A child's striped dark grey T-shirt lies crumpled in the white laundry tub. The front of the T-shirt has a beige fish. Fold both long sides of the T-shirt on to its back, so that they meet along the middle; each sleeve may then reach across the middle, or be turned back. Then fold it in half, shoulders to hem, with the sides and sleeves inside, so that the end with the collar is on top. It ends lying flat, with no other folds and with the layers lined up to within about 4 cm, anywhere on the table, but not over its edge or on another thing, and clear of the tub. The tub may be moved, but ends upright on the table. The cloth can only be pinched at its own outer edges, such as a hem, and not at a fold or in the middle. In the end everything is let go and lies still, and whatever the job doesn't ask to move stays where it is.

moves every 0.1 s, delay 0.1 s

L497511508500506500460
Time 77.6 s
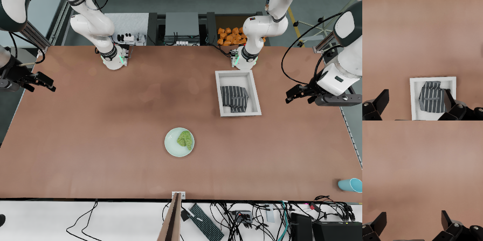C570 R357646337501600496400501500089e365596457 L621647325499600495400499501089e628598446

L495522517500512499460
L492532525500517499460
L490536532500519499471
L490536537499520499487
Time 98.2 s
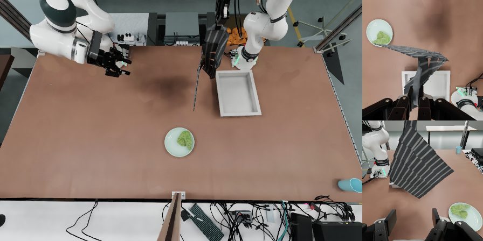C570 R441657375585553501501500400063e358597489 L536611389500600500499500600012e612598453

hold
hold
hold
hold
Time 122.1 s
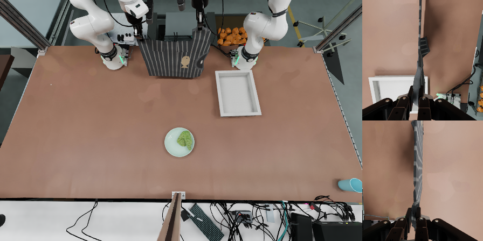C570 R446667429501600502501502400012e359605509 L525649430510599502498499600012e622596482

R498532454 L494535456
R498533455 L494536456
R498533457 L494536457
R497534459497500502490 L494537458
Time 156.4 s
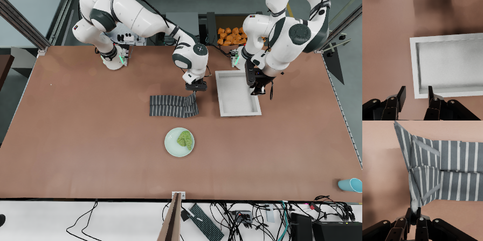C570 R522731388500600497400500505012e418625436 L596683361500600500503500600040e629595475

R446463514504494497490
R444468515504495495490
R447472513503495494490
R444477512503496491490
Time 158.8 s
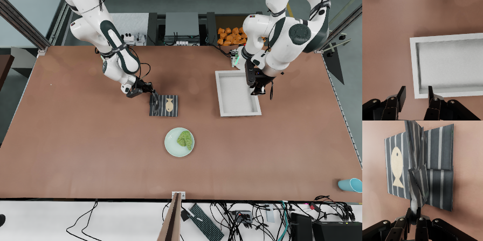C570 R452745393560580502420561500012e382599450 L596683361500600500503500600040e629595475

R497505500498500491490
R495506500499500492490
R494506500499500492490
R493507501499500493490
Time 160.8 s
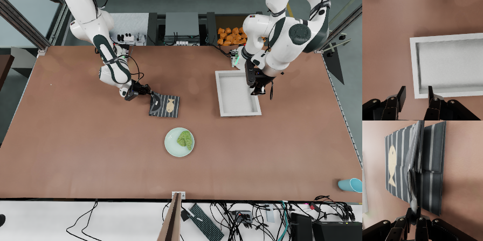C570 R449750393571571502429571499012e383601443 L596683361500600500503500600040e629595475

R500497501
R500498501
hold
hold
hold
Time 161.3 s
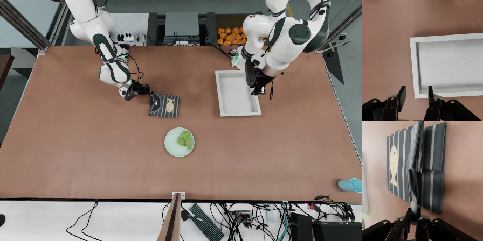C570 R449750393571571501429571499012e382601444 L596683361500600500503500600040e629595475

hold
hold
hold
hold
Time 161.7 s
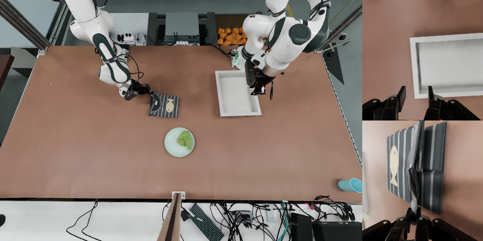C570 R449750393571571501429571499012e382601444 L596683361500600500503500600040e629595475

hold
hold
hold
R501501500500500500533
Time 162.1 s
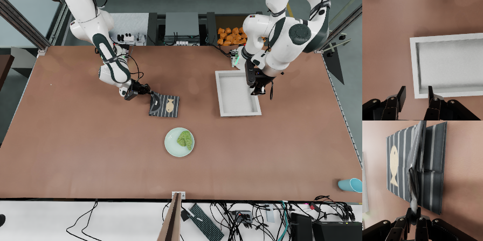C570 R449750393571571501429571499012e382601444 L596683361500600500503500600040e629595475

R501501500500500500533
R501501500500500500533
R501501500500500500522
R500501500500500500510
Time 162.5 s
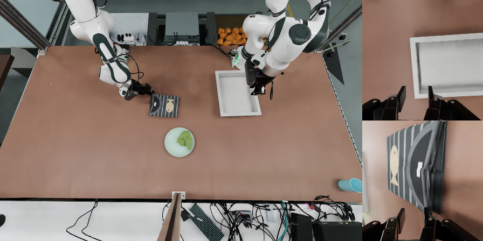C570 R449750393571571501429571499040e382601444 L596683361500600500503500600040e629595475

hold
hold
hold
hold
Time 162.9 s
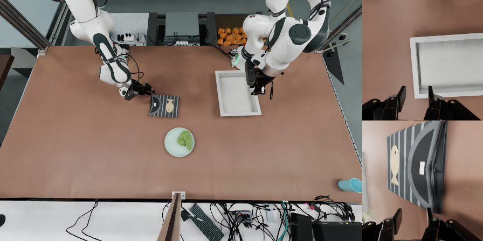C570 R449749393571571501429571499045e382601444 L596683361500600500503500600040e629595475

hold
hold
hold
R488483499500500501540
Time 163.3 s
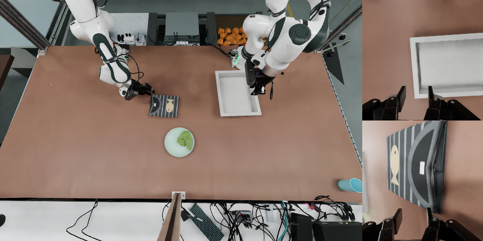C570 R449749393571571501429571499045e382601444 L596683361500600500503500600040e629595475

R477466499500500501540
R470447499500500506540
R467431500500501509531
R471421502499501516518
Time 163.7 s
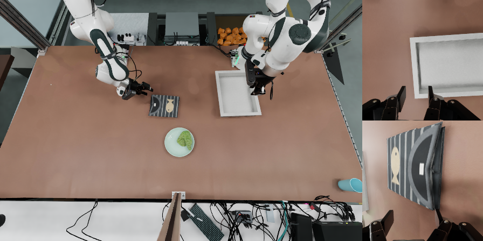C570 R445744392569573503427569499077e378599450 L596683361500600500503500600040e629595475

R475418503497501522505
R479425503496502524500
R482434502495503524500
R482444500496503522500
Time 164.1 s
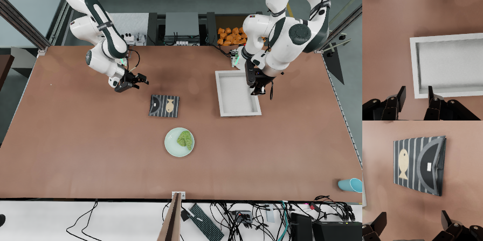C570 R441722393554584504416554498089e367595474 L596683361500600500503500600040e629595475

R481452499497502521500
R483468495498502516500
R488480492499502510500
R491490491499502506500
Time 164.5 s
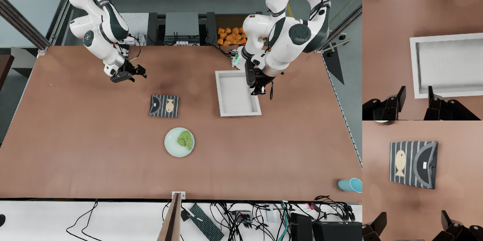C570 R438709395540592502408540497089e364597489 L596683361500600500503500600040e629595475

R492496491500502505500
R493496491499502505500
R494496492499502505500
R496496493499501504500
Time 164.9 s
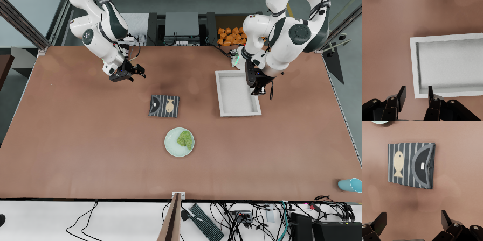C570 R436709394537593501407537498089e364597490 L596683361500600500503500600040e629595475

R499497495
R500498497
hold
hold
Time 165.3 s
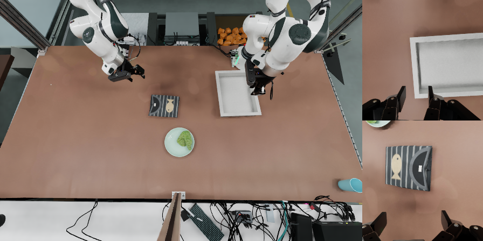C570 R436707393535594500406535498089e365597491 L596683361500600500503500600040e629595475

hold
hold
hold
hold
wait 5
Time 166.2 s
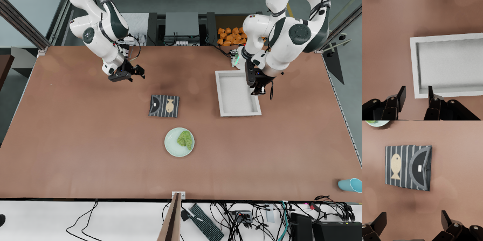C570 R436708393535594501406535498089e365597490 L596683361500600500503500600040e629595475

hold
hold
hold
hold
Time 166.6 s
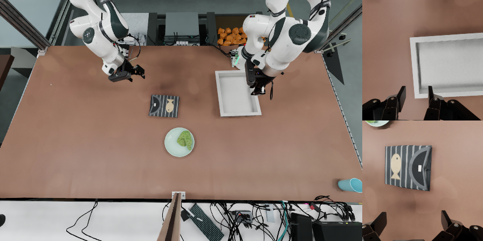C570 R436708393535594501406535498089e365597490 L596683361500600500503500600040e629595475

done
